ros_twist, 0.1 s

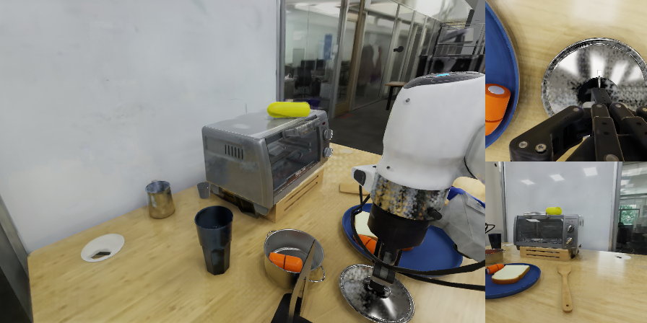R 346 166 46, 0 0 -100, -19 98 0, 2. Camera 299 535 415, 66 -63 -41, -69 -72 -2

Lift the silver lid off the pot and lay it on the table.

twist: {linear: {x: 0.002, y: 0.001, z: -0.019}, angular: {x: 0.00, y: 0.00, z: 0.00}}
gripper: {position: 0.000}
